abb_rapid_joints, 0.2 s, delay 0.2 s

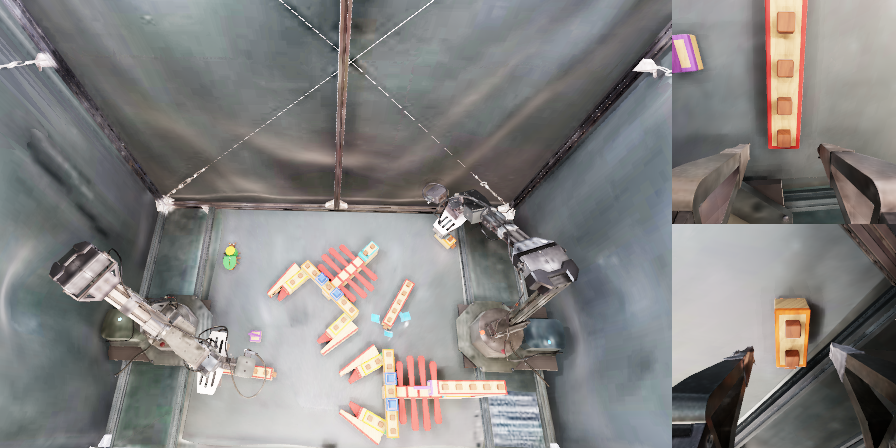R joints -71 6 27 1 55 -23, 327 -359 69, 2 0 -100, 64 -77 1, 57. L joints -33 -21 56 0 55 -29, -105 316 64, -1 0 -100, -100 10 1, 56. Camera -220 17 1235, 43 -1 -90, 2 -100 2
T_ROB_R: MoveAbsJ [-71.4,6.0,26.9,1.1,55.4,-22.6], vmax, fine, tool0;
T_ROB_R: g_MoveTo 57.5;
T_ROB_L: MoveAbsJ [-33.4,-21.1,55.8,0.2,55.0,-29.2], vmax, fine, tool0;
T_ROB_L: g_MoveTo 56.4;

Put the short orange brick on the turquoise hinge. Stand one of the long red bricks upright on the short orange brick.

T_ROB_R: MoveAbsJ [-71.7,7.0,27.2,1.5,54.7,-22.8], vmax, fine, tool0;
T_ROB_R: g_MoveTo 57.6;
T_ROB_L: MoveAbsJ [-33.7,-20.7,56.2,0.3,54.9,-29.4], vmax, fine, tool0;
T_ROB_L: g_MoveTo 57.6;
